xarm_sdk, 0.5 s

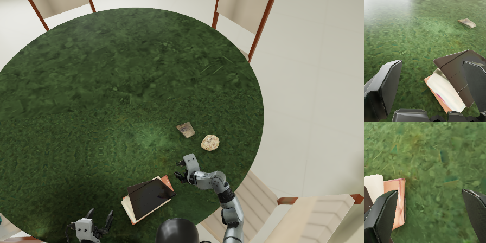R 355 -7 85, 47 46 -75, 40 -87 -29, 64. L 170 283 197, 93 -17 -34, -14 -98 12, 65. Camera 36 4 1096, 49 -1 -87, 0 -100 1
right.set_servo_cartesian([355.3, -7.4, 85.4, -159.3, -36.2, 11.9])
right.set_gripper_position(666)
left.set_servo_cartesian([169.8, 282.5, 197.2, 160.6, -69.0, 10.3])
left.set_gripper_position(677)

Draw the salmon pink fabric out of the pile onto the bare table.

right.set_servo_cartesian([350.4, 4.5, 77.0, -159.5, -34.5, 12.3])
right.set_gripper_position(483)
left.set_servo_cartesian([183.2, 274.2, 170.3, 153.6, -63.3, 24.9])
left.set_gripper_position(493)
